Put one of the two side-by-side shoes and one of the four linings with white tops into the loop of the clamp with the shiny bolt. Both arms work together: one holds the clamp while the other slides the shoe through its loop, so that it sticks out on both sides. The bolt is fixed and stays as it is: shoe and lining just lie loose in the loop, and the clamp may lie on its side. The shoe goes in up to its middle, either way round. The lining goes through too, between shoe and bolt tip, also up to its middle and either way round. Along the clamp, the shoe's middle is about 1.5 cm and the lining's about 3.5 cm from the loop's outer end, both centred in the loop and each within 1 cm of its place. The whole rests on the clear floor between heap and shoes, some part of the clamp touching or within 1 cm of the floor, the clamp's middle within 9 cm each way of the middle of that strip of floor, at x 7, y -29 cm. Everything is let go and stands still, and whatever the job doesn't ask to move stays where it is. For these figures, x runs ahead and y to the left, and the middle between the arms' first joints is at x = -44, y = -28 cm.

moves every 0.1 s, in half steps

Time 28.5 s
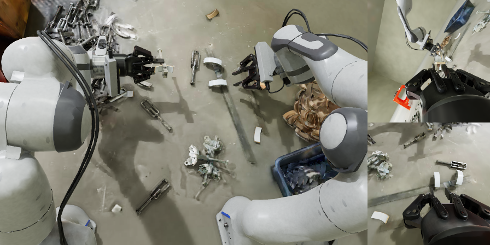C573 R600747349443582494491501600042e617612267 L528724348600502509503586449031e458623274

R498510514 L497496490503512494490
R498510514 L497496490501510494490
R498512512 L498496488501510494490
R498512512 L498496488501510496490
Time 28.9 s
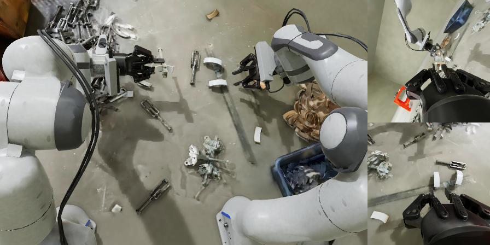C573 R600747349443582494491501600042e617613267 L528724348600502507502587450031e458624275

R499510510 L498494488499508496490
R499508508 L498494488499508496490
R499508508 L498494488499508496490
R499508508 L498494488499508496490
R494516503 L498494488499508496490
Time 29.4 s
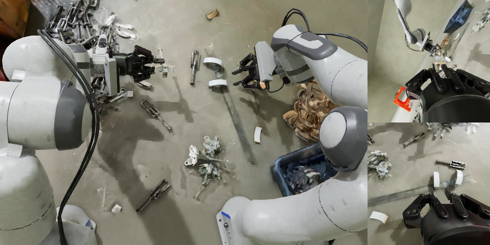C573 R600748350443582494491501600042e617613267 L528724348600502507502587450031e458624275

R490524501 L498494488499508496490
R482534498 L497496492499506496490
R480538495 L497498496
R482532496
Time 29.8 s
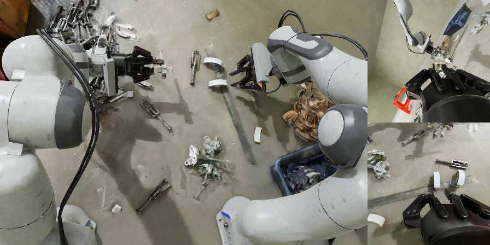C573 R598751350444582494491501600042e617614269 L527723347600500505502587450031e457624275

R484530496
R486524496
R486522496
R488520496
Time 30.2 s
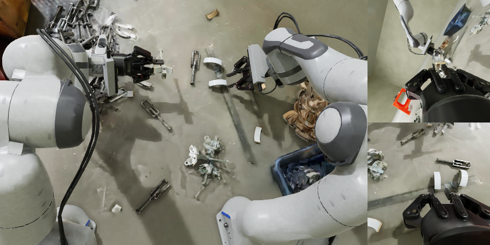C573 R596754349444582493491502600042e617615271 L527723347600500504502587450031e457625276

R488520496
R489522494
R489520494
R491518495
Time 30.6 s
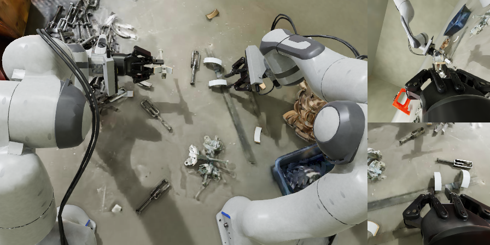C573 R595756349444582493491502600042e617616272 L527723347600500504502586450031e457625276

R493512495
R496510497
R496508497
R496506497
R497506496
R497506496
R497506496
R497506496
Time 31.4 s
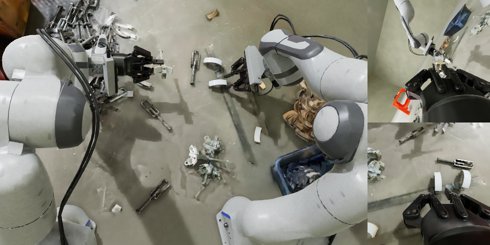C573 R595756349444582494491502600042e617616272 L527723347600500504502586450031e457625276

R497506496
R499506496
R498504498
hold
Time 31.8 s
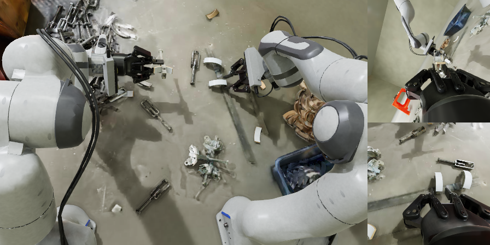C573 R594757349443582494490500600042e617616272 L527723347600500504502586450031e457625276

hold
hold
R500502500500500500460
R500502500500500500460
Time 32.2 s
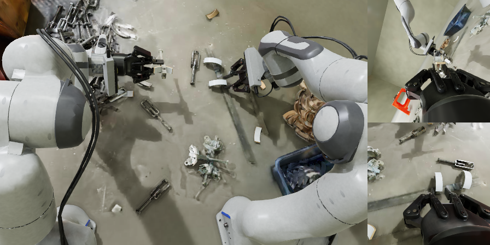C573 R594757349443582494490500600035e616616272 L527723347600500504502586450031e457625276

R500502500500500500461
R500502500500500500471
R500500500500500500479
R500500500500500500480
R500500500500500500480
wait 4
R500490500
R502478500
R500452500498502502490
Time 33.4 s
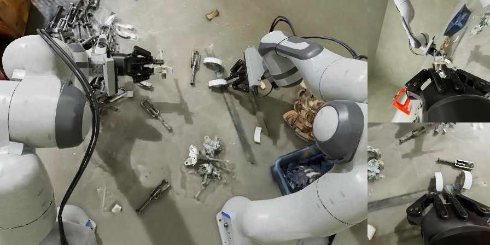C573 R594757349443582495490500600021e616616272 L527723347600500504502586450031e458625276

R498428498496504501490
R487416490487510506490
R480412481478516511490
R472426470468524516490
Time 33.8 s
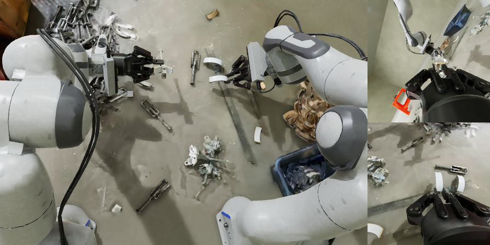C573 R592748349440580494494503600021e616613268 L527723347600500504502586450031e458625276

R466440465461528517490
R465450463457532521490
R462454465455532520490
R462454465455534520490
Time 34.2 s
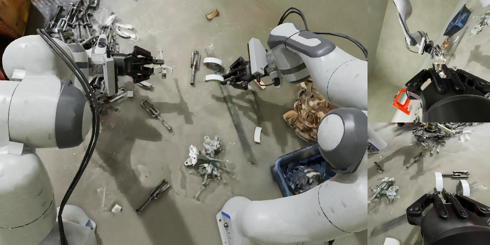C573 R586743345431572489507521597021e616612267 L527723347600500504502586450031e458625276

R464452467455534520490
R464452467455534522490
R464450465455534522490
R466450465455534522490
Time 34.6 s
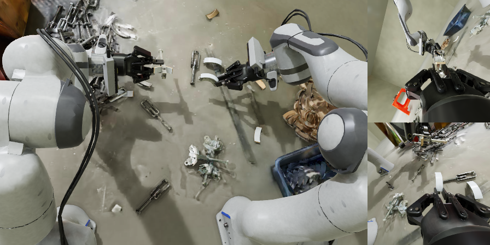C573 R579740342423562488519541589021e616612267 L527723347600500504502586450031e458625276

R466448465455534522490
R466448465455532522490
R466446463455532522490
R466444463455532522490
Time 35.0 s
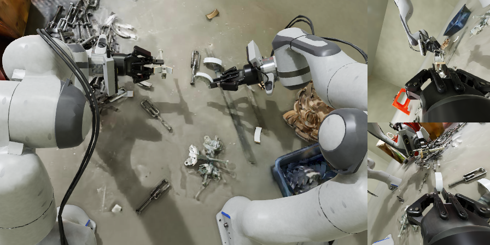C573 R572736338415551490527560575021e616612266 L527723347600500504502586450031e458625276

R466444463454532524490
R466442463454532524490
R466442465454532524490
R464442465455532522490
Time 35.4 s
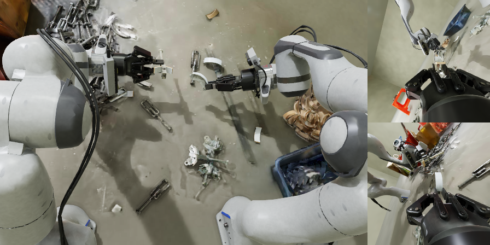C573 R567732335408540495530577557021e616611265 L527723347600500504502586450031e458625276

R464440465455532522490
R462440465454532524490
R463438463456532525490
R465440463456532525490
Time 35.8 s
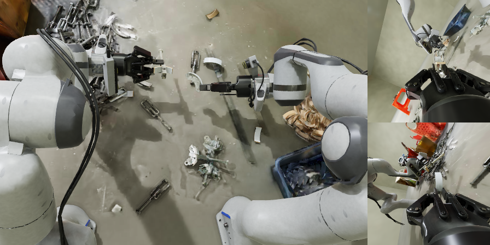C573 R560728331405530504529589535021e615609262 L527723347600500504502586450031e458625276

R464440465456530525490
R464438465456530525490
R464438467456530525490
R464438467456530527490
